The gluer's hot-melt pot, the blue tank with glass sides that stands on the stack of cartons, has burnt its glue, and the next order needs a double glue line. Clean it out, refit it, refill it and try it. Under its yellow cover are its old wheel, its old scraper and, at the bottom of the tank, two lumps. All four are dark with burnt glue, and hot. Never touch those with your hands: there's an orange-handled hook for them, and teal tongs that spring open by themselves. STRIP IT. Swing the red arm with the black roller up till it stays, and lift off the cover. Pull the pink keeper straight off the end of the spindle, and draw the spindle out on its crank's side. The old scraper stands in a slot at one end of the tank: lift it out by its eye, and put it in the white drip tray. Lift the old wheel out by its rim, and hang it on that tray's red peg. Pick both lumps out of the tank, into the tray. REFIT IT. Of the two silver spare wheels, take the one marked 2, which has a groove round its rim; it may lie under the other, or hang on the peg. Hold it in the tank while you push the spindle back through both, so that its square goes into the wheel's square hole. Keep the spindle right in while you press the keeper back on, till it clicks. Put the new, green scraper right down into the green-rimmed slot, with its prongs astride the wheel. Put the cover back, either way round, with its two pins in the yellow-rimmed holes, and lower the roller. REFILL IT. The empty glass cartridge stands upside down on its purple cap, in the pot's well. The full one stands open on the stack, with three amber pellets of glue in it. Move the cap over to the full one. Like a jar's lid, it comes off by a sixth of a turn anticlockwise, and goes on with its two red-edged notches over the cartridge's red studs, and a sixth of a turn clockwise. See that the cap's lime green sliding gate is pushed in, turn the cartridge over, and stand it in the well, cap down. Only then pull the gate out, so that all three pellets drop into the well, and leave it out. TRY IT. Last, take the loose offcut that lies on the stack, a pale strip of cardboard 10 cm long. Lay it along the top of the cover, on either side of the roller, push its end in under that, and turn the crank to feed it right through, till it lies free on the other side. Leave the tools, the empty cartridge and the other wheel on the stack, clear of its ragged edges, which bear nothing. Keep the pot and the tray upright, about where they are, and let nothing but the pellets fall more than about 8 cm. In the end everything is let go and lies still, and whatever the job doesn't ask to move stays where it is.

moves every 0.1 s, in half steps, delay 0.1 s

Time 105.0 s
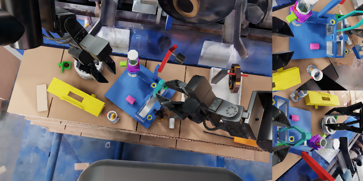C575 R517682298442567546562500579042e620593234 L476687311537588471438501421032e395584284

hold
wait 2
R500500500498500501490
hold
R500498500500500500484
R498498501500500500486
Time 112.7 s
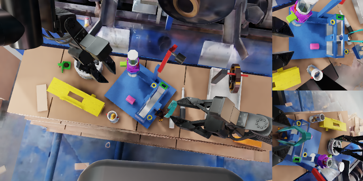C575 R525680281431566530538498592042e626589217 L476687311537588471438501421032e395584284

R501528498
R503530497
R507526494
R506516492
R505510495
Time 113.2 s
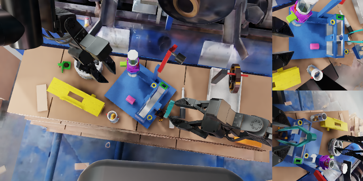C575 R525683282431566530538498592042e625590220 L476687311537588471438501421032e395584284

R505510495
R505510495
R507510494
R507510494
R507510494
R507510494498500499490
R507510494
R507510496498500499484
R508510498498500499486
R507510496498500499488
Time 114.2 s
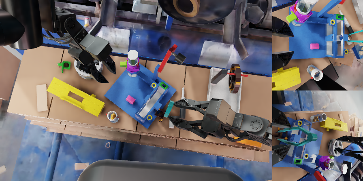C575 R525684282431566529538499593034e625590220 L476687311537588471438501421032e395584284

R503506497499500498492
R499500498500500500492
R499500498500500500492
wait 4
L510484493495498495524
L523468485491496490524
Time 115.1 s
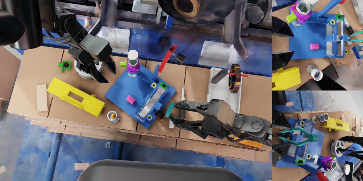C575 R525684281431566529538498593034e625590220 L477685310540587469439500421044e394584283

L544440473488492479518
L560418462483490469507
L572414459479488464500
L577420455476486461500
L587456442471486456500
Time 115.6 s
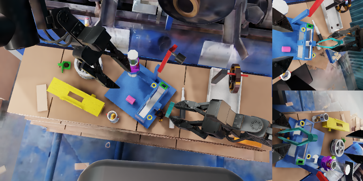C575 R525684281431566529538498593034e625590219 L495665300567563461449502414055e392588281

L594490434468484453500
L580526436468486459500
L567542444472490466500
L549538459481492478500
L532526468486496487500
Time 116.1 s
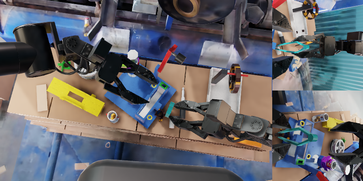C575 R525684281431566529538498593034e625590219 L513669288586531460458498409056e396600281

L517510485493498491500
L507506494
hold
hold
hold
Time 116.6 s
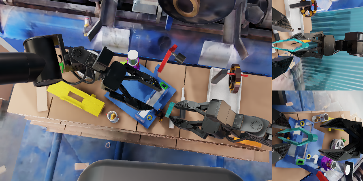C575 R525684281431566529538498593034e625590219 L514670287587528460459498409056e399605281

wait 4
L510500493
L519500486
L533506478
L541514476
L539512476
L530510481
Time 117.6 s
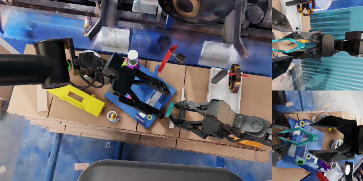C575 R525684281431566529538498593034e625590219 L522672283587527460459498409056e401607282

L516506489
L505504495
hold
hold
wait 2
L500500500501500502471
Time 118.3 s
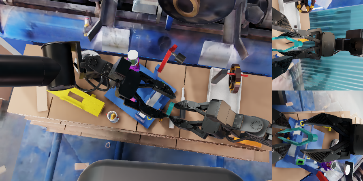C575 R525684281431566529538498593034e625590219 L524672282587527460459497409056e403608283

L502498499501500502471
L502496499500500500478
L501500502500500500490
L500500500500500500490
L500498500500500500490
L500498500
L500500500
R500500500500500500514
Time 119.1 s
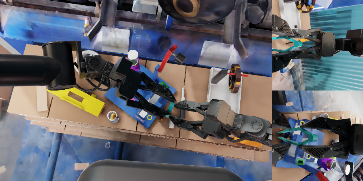C575 R525684281431566529538498593034e625590219 L524672282587528459458497409037e403607283

R500500500500500500508
R500500500500500500505
hold
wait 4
R495498504495502497500
R489496505490506494500
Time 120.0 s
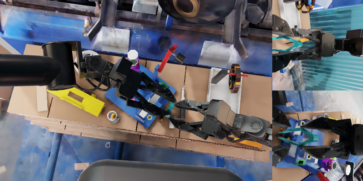C575 R526685281432568528539500592041e625590220 L524672282587528459458497409037e403607283

R482490509492504494500
R483490507494504493500
R489492505
R492494502
hold
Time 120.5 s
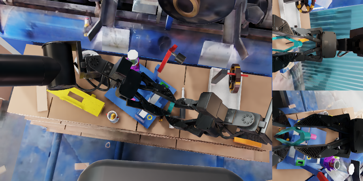C575 R523684282436572527542503591041e624589224 L524672282587528459458497409037e403607283

hold
hold
L500500500500500500518
L500500500500500500518
L500500500500500500513
hold
